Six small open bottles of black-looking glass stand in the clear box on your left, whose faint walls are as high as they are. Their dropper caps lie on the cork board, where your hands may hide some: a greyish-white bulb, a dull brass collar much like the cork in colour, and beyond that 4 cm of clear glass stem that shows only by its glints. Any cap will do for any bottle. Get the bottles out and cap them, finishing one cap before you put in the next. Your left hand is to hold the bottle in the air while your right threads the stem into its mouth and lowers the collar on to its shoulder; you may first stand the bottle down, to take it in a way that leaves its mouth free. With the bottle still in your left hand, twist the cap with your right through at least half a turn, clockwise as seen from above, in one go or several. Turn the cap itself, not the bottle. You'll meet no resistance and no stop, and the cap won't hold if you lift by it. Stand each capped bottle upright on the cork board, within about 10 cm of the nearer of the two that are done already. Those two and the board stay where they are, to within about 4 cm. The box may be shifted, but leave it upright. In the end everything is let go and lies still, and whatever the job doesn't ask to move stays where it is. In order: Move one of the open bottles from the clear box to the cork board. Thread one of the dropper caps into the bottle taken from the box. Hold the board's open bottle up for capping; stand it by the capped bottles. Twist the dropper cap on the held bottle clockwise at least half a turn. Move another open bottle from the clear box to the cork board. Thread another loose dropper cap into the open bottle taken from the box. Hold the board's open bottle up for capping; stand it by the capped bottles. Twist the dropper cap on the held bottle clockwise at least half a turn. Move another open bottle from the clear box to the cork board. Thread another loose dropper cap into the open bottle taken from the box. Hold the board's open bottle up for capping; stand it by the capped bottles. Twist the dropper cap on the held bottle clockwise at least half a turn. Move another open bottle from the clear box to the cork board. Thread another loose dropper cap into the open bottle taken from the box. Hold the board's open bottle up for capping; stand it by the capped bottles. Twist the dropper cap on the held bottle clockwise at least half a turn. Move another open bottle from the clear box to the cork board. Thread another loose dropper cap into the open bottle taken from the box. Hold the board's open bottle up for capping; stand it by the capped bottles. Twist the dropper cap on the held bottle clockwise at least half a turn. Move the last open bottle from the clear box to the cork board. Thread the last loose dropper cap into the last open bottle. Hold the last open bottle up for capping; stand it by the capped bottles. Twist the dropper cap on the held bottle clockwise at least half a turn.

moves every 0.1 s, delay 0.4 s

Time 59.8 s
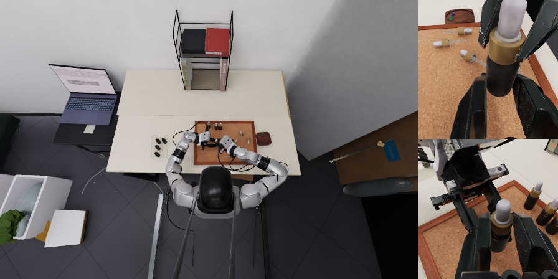C569 R500725334430538560563494577019e573701286 L504736332593537492492501400022e445717293

R503500499500522500490
R503502498500516499490
R502503498499511499490
R501502498499505500522
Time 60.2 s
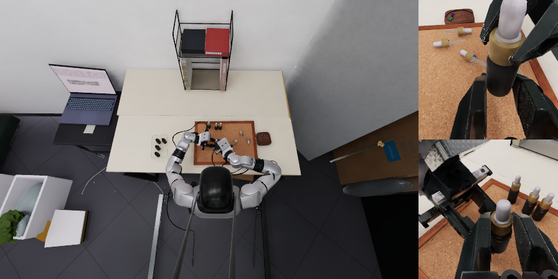C569 R500724335450536579583494555019e569707289 L504736332593537492492501400022e445717293

R500502499499501500522
R500502499499493500515
R500502499499488500500
R500501500499482499500
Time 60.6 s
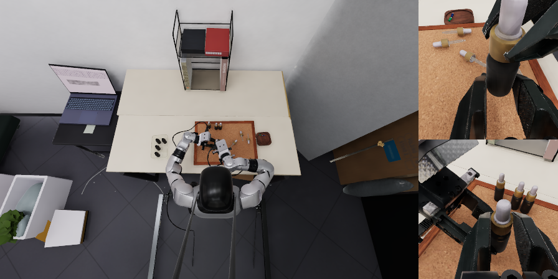C569 R501724335466537587592494539022e563711292 L504736332593537492491500400022e445717293

R496500498499477500500
R497500500499476500500
R496500499499475500500
R496500499499475500500
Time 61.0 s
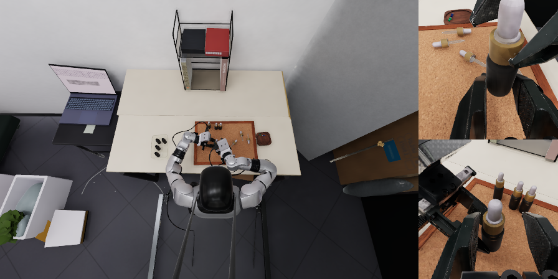C569 R502725335460538584589494546040e567709290 L504736332593537492491500400022e445717293

R497501500499476499500
R497500501499476500500
R498500501499476500500
R500501501499476499500
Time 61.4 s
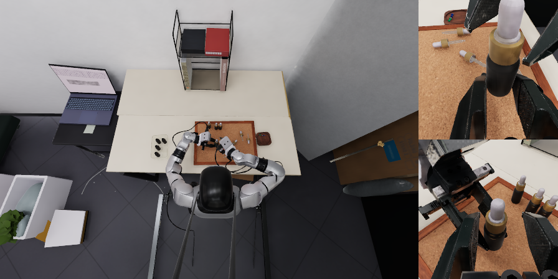C569 R502725335438539568572495569040e573703287 L504736332593537492491500400022e445717293

R501502500499477498500
R500502500499477499500e491504510
R500503499499476499500e488506512
R501501500500477499500
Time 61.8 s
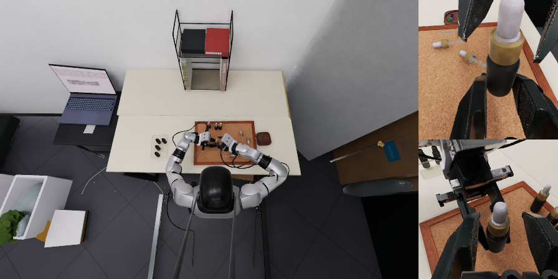C569 R500724334420540545548496588040e573700286 L504736332593537492491500400022e445717293

R502500500500477499500
R502502498499480499500
R503503498499484498500
R503503498500491499493
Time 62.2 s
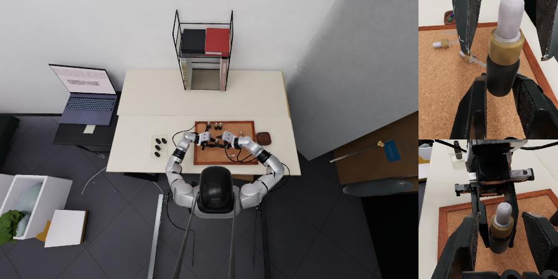C569 R500724333411541519520497598040e570700290 L504736332593537492491500400022e445717293

R502502499500495499493
R500501499500498500472
R500501500500499500475
R499500500500502500487
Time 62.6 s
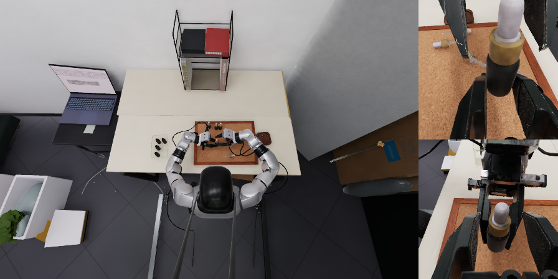C569 R500724332409542498497498600039e566701295 L504736332593537492491500400022e445717293

R499501500500505500491
R499501499500512500491
R499501499500517501491
R499501499500521501490
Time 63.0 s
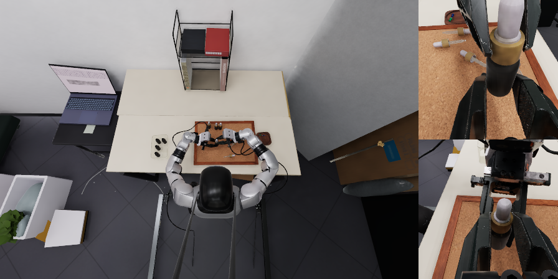C569 R501725332409542496495498600019e566701295 L504736332593537492492501400022e445717293

R499502499500523501490
R499502499500524501490
R500502499500524500490
R500502499499523500490
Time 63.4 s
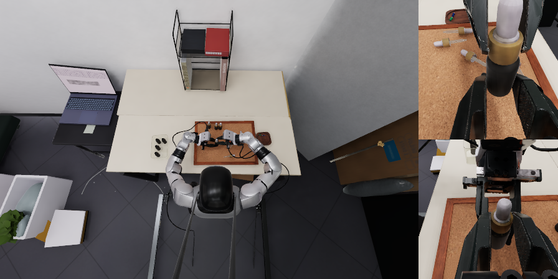C569 R501725333410542511510496599019e569701292 L504736332593537493492500400022e445717293

R500502499499523500490
R501502499499524501490
R501501499500524501490e496517498
R502501499500524500490e492519501
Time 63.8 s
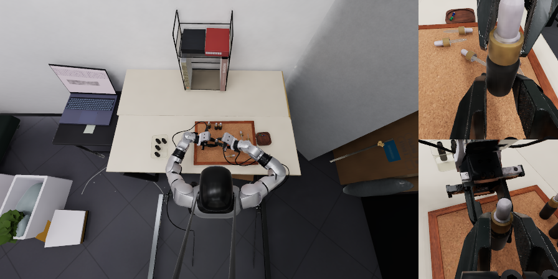C569 R500725334417540538539495592019e573702287 L504736332593537493492500400022e445717293

R502501499500524500490
R502500499500523500490
R502500499500523500490
R502501498500522500490
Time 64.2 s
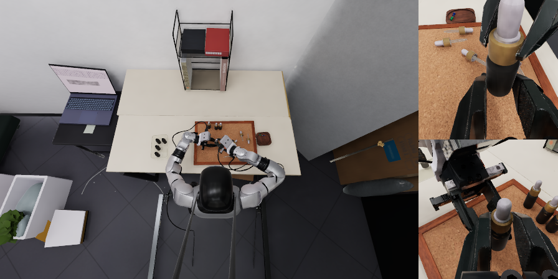C569 R500725334431539561564495576019e572705286 L504736333593537493492501400022e445717293

R502501498500521500490
R501501498500516500490
R501501498500510500490
R500501498500505500490
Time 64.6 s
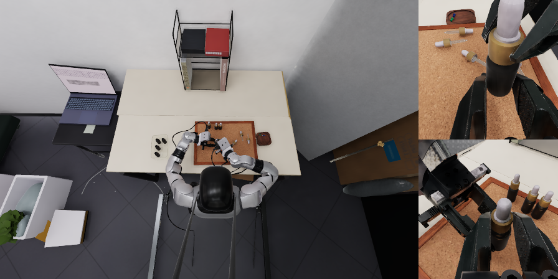C569 R501725335451538578584495554019e567712288 L504736333593537493492501400022e445717293

hold
R499501498
R499501498
R498501498
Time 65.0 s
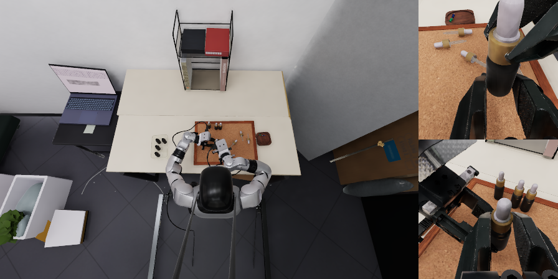C569 R501724335466538586592495538019e561716291 L504736332593537493492501400022e445717293

R499501499
hold
hold
R499500499500500500523
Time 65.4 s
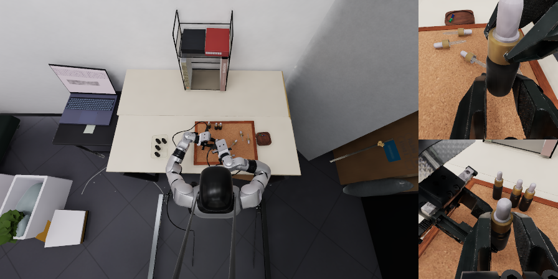C569 R501724335468538587593495537019e560716291 L504736332593537492491501400022e445717293

R499500499500500500523 L499500501
R500500499500500500515
R501500498
R505499490 L499500501500498500490
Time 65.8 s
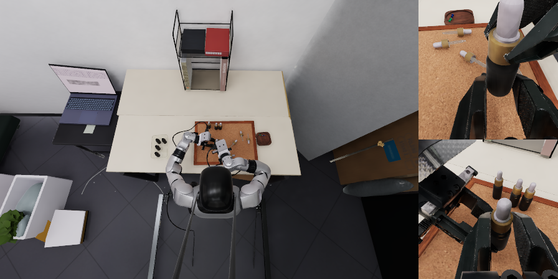C569 R501725335468538587593495537022e560716291 L504736332593537492491501400022e445717293

R508497484 L499500502
R510497479502499499500 L499503506500493500490
R510497478503497499500 L499506511499488500490
R511498486509495497517 L499508516499483500490
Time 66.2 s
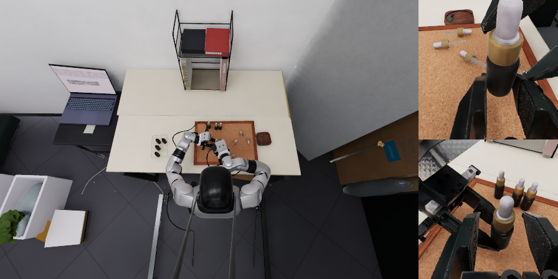C569 R501725334467538586593495537040e561716290 L504736332593537492491501400022e445717293

R510497495514493496517 L498509521499479501490
R509498502517491494509 L497511523499477501490
R508499504518490494500 L497512523499476502490
R508498505519489494500 L497512524499476502490
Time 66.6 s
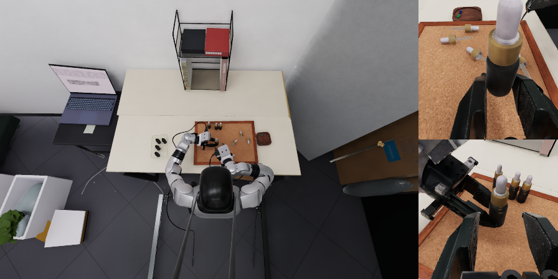C569 R505724327467536587592493538044e565717286 L504737334593537501501500400022e445719292

R508498506520489494500 L496512524500476502490
R509499507520490494500 L498513523500478502490
R508499506519490494500 L500514522500481503490
R508500505519490494500 L507517521500487503490
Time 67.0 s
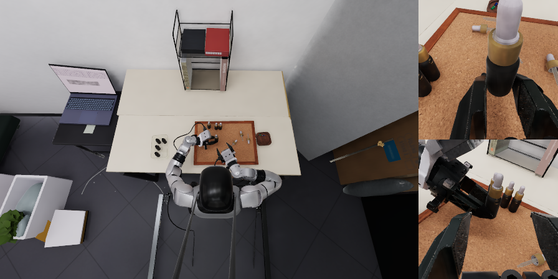C569 R509725327459523588586478545056e572715277 L504741342589539525528498404022e445722289

R509501505518490494500 L511521520500491502490
R510503505518490494500 L513523517501496502490
R511503505518490494500 L513523513501499503490
R512504504518490493500 L508521509501500503490
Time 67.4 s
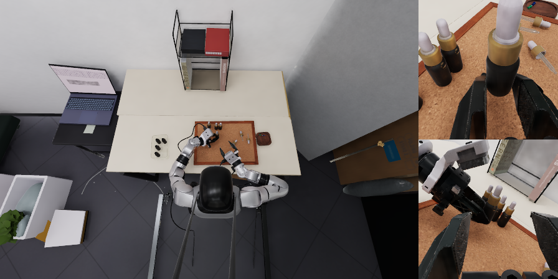C569 R512725329450507586578461548056e577711270 L506745349580540545550497413022e449725289

R512504504517490493500 L505518504
R512505505517490493500 L502513501
R512503506517491493500 L502508500
R514504506514492491500 L502504499501501502514
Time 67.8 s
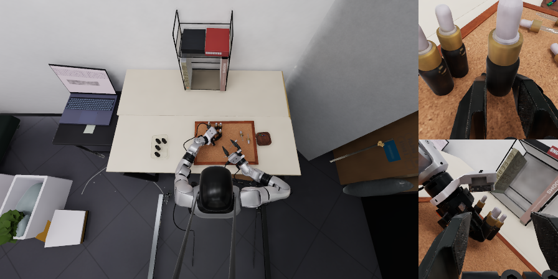C569 R516726331440492579569445547056e578710268 L511752355577540549555497417022e457725291

R515504506511492488500 L503503498501501502511
R515505507507493485500 L501501497501501502509
R515505507504494483500 L499500495
R515505508502495481500 L493497491
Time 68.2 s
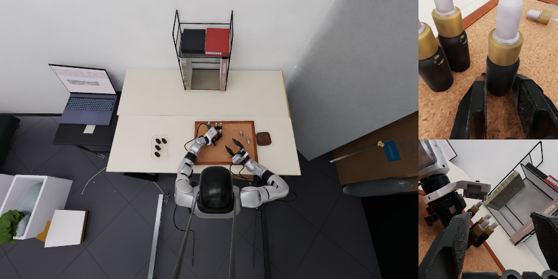C569 R519727333429483568557429542056e577711270 L511756356577540550556497417023e459725292

R515505508502495481500 L487493488
R515505508502495481500 L484485485
R516505507502496481500 L483477484
R516505508502496481500 L480475484500498500500
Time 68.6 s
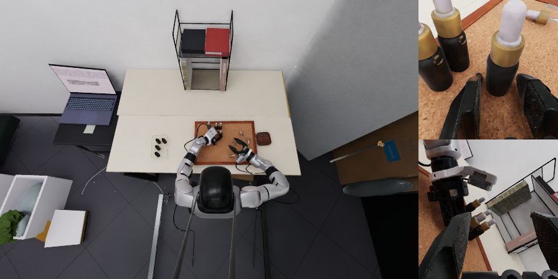C569 R523729334419492559537416540056e578709273 L510755355577541550556497417032e458725291

R516505508502496481500 L477476485499495500500
R516504509502496481500 L471481487499490500500
R517504508502496480500 L467485490498486500500
R517504509502496481500 L464487491498484500533
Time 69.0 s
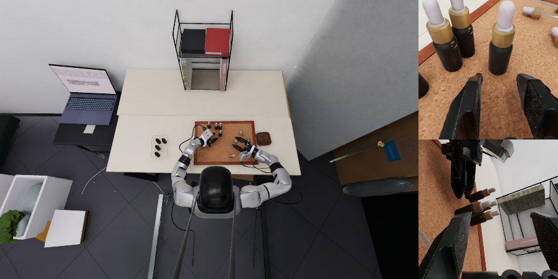C569 R527731336415511552513409540056e578704275 L503751351575542550556499417032e450726287

R517505508502496481500 L462487492498483501533
R517505508502496481500 L460488492498483501520
R516506508502496481500 L459489492498483501500
R515507508502496481500 L458490491498483502500
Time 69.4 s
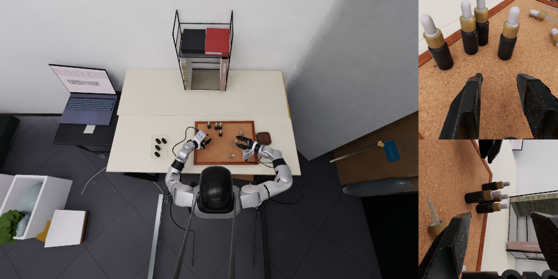C569 R531732337416530544487408537056e578700278 L492745347568544559566497425038e443727281

R514508507502496481500 L458490491498483502500
R514508507503496481500 L458491491497482502500
R515508508503496481500 L457491491497482502500
R514507508503495481500 L457494490497482502500e493498489
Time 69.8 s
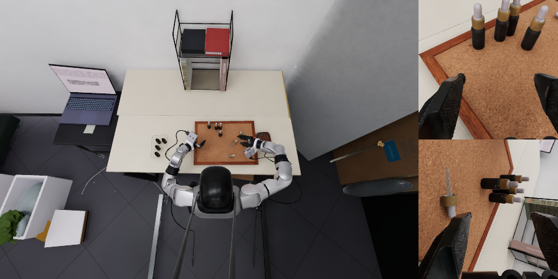C569 R536735339422549539462414533056e577697281 L478741345555546570580496440064e439727275

R514507508502496481500 L457496489497482502500
R515507507502496481500e495500508 L457499489497482501500
R514507507503496481500e495500507 L456501489497482501500
R513505509504495482500 L455505489496482502500
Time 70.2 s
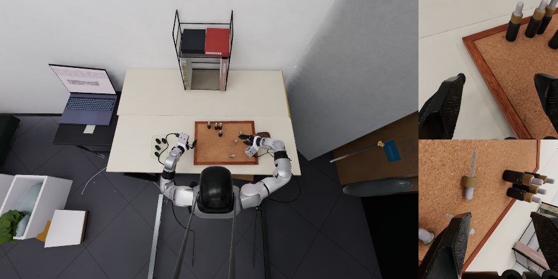C569 R540738341433566535439425526056e575695285 L464737343538548579591496458064e437728271

R514504509504495481500 L455506489496482502500
R513505508503495482500 L456507489496482502500
R515507507503496481500 L455508488495482501500e493496488
R513507507503495481500 L454508488495482501500e492495489
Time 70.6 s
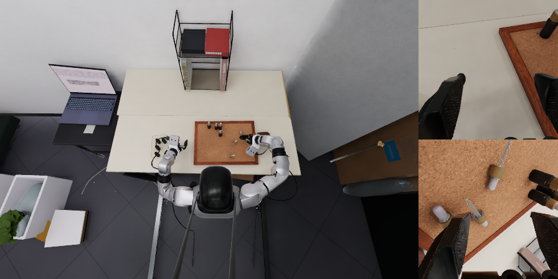C569 R545742342449580531421442519056e573695288 L450735340521551584598496478064e435727267

R512506507503495481500 L455507488496482501500
R511505507503495482500 L459506489497483501500
R510504506503496485500 L462506489496485502500
R508502506502497487500 L467507490496487502500
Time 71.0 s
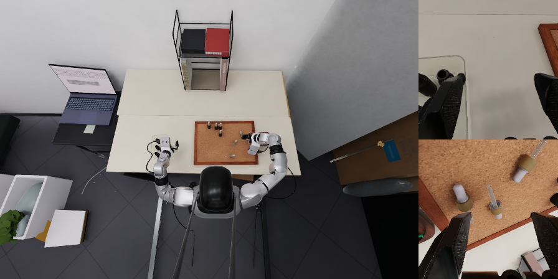C569 R549744345467589530408462511056e571693290 L435736338502554584600497499064e434727265

R505500505502499493500 L478506492496491502500
R504499505502499495500 L480505493497492503500e493494492
R504499504502499495500 L481505493497493502500e492493491
R504500504502499494500 L485506494497494501500
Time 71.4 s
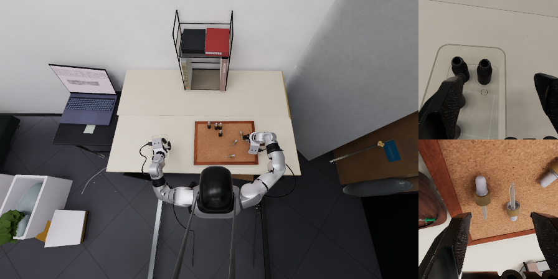C569 R553747346484594530402483503056e570693292 L423737336489556582599496516064e433726263

R502499504502499496500 L488505495498495500500
R502498504502500497500 L488504494497495501500
R502498504501500497500 L487504495498496501500
R501498504501499497500 L487504494497496502500
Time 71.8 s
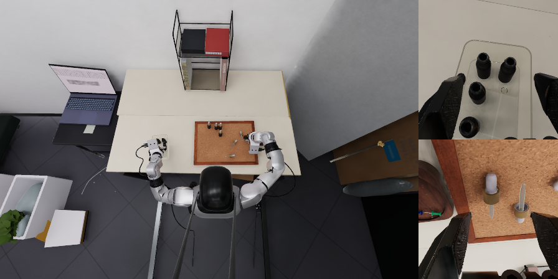C569 R554747347492595531400491500056e569693293 L417738335480557580597499525064e431725262

R503498504501499496500 L486504494497495502500
R503498503 L489503494498496502500
R501498503 L491503495498497502500e496496494
R501498503 L493503495498498502500e496496494
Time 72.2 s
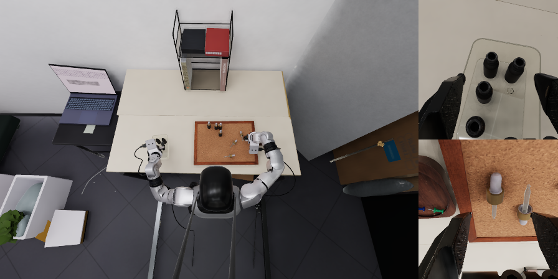C569 R555748347496595531400496498056e569693294 L414738334477558579596498529064e431724262

R501497503 L496504496
R500497503 L498505496
R500498502 L497505496497499502500
L497503497
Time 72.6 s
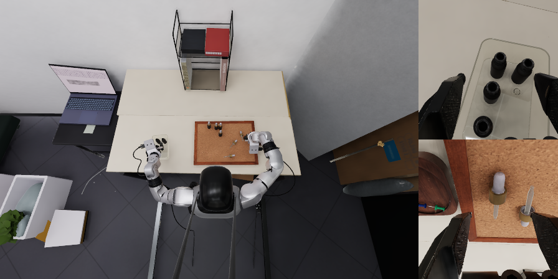C569 R555748347499595531400500496056e568693294 L412738334475557578595499532064e430724262

L498502498
L498502498
L499501499
hold
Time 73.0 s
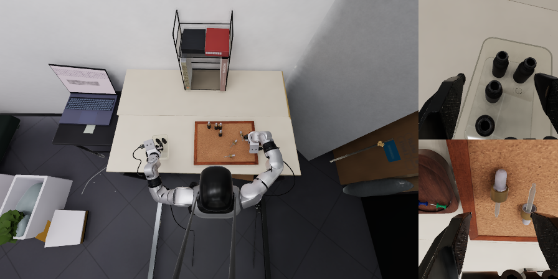C569 R556748348499595532400500496056e568693294 L412738333474558577595499532064e430723261

hold
hold
R500502499 L499501502
R500504499501501501500 L499503503
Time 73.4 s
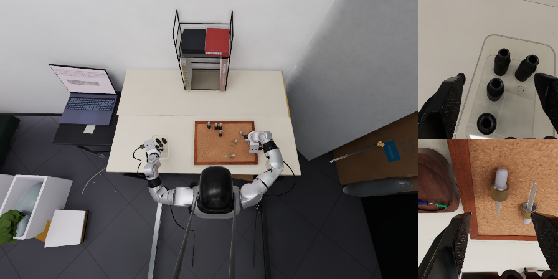C569 R556748348499595532400500497056e568693294 L411739333474559576595500532064e430723261

R500510498501502501476 L497508505501500500468
R500515498500502500476 L496512507501500500468
R499517499500501500487 L496517506501499500481
R500518500 L497518505
R503518500 L498517503
R503516500 L498515502
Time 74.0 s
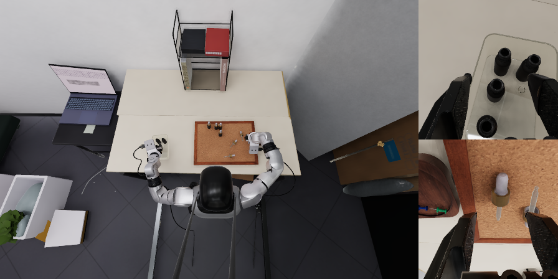C569 R556750348499595532400499499040e568694294 L411741334474559576595500532044e430723261

R503512500 L498511501
R503508500 L499506501
R503505500 L499503501500500500466
R503504499 L500502500500500500466
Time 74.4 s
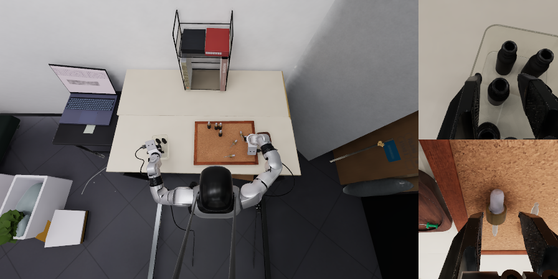C569 R555756348498595532400498499034e568697294 L410747335473559576594500533034e431724260

R503503498500500499467 L500500500500500500481
R502503498500500499467 L500501499500500500486
R503501498499500499481 L500492499500500500486
R503500498499500499482 L500482499500500501486
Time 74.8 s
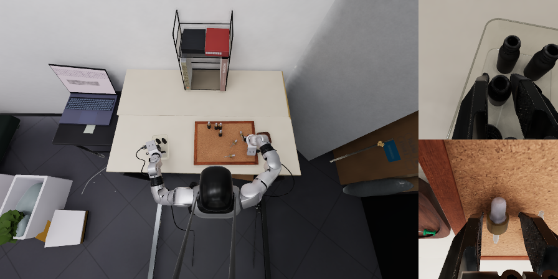C569 R555758348498594533400498499034e567698294 L410749336473558577594500533017e431725260

R503492497499500499482 L501469499502500501490
R502485498 L502458501505500501490
R499484499 L501464500504500500490
R494482499499501504490 L507470501503503500490
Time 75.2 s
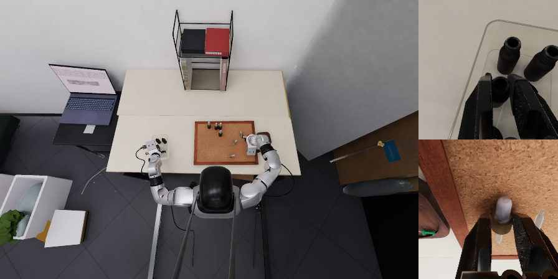C569 R555758348498594533400498499019e567698294 L410748335473559576594501533015e431724260

R494479498498503507490 L512474501503505500490
R493479498497505510490 L524482504503511500490
R492483497496507512490 L532490505502515500490
R492485497495508513490 L539495507501518500490
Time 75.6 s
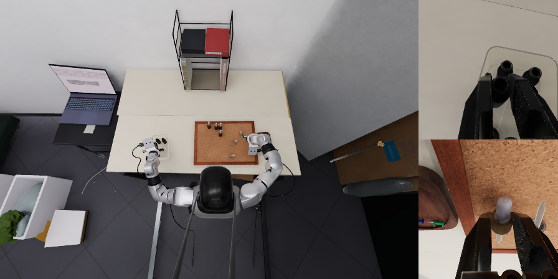C569 R556754348500595532400500500019e568696294 L410737336472556578594501533015e429722263

R492485497495508513490 L545498508500519500490e495493497
R492485498496507513490 L546499508500520500490e495492498
R491486497496507514490 L547498508501520499490
R491485497496508514490 L546498508501520498490
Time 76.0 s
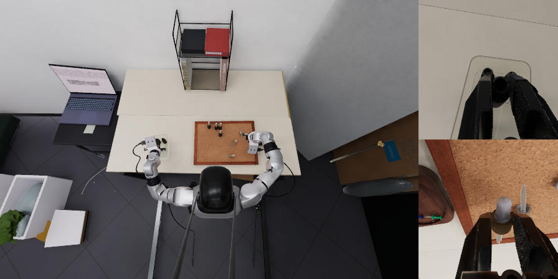C569 R554748347491595529401489506019e568694294 L417731337481554582598501521015e428721264

R491485498496508514490 L546497508501520499490
R490484498496507514490 L545498507501520499490
R491484498496507514490 L545500506501519499490
R491484498496507514490 L543503503501519500490
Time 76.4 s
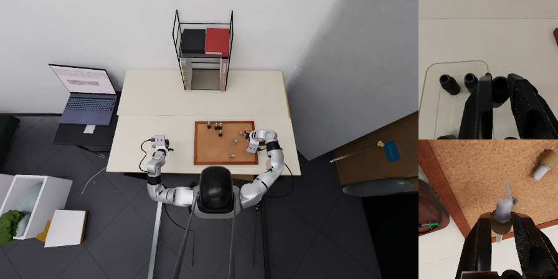C569 R552744346480595525404476516019e568692294 L432731338500555583600502499015e427719264

R492485498496508513490 L541505501501519500490
R491485498496508513490 L541508497501519500490
R491484498496508514490 L540508496502519500490
R491485497495507514490 L541509495502519500490
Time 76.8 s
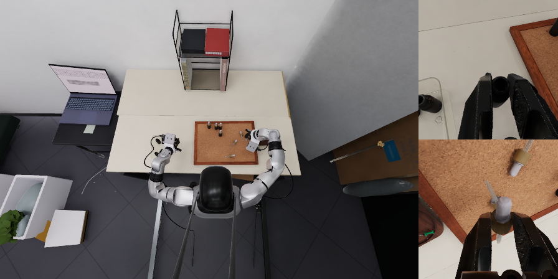C569 R549739345468592523411463526019e568691294 L448731340522555581597500474015e427718267

R491486497495507514490 L541510495502519500490
R492486498495508514490 L541510495502518500490
R492485498496508514490 L542510494502518500490
R490485497496508514490 L538511494500515501490
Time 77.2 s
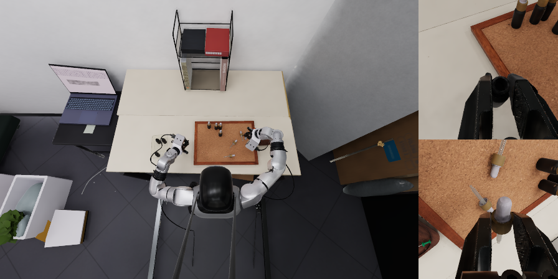C569 R546734344457588523420452536019e569691293 L462735338540555573588499453015e427718269

R489485497496507514490 L534512495499513502490
R488487496495507513490 L524514497498507502490
R487488496495507513490 L514516498498503502490
R486490495493506512490 L506513500
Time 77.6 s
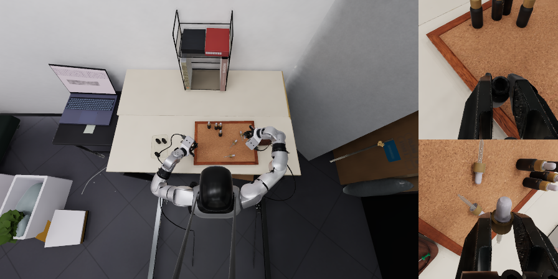C569 R544730343447581523433443547019e571691291 L475739335554555563576500435015e429719271

R485491496491505512490 L502508502
R485491496489504511490 L502503503501500499527
R485491495488504510490 L502500503501500499527
R484490494488504509490 L502501502502502498521
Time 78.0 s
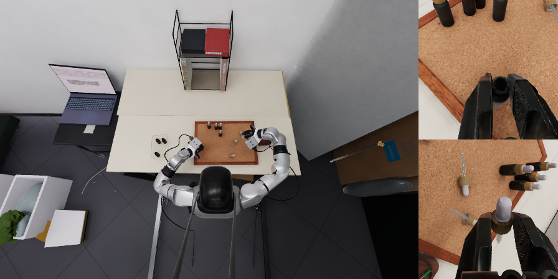C569 R540726342438575524446437556019e573690289 L483745333558559556570499428015e431721274

R485490495488504509490 L502502502504504496500
R486490495487504509490 L502506501506509494500
R486490495487504509490 L501508502508513492500
R485490495487503509490 L501510502510516490500
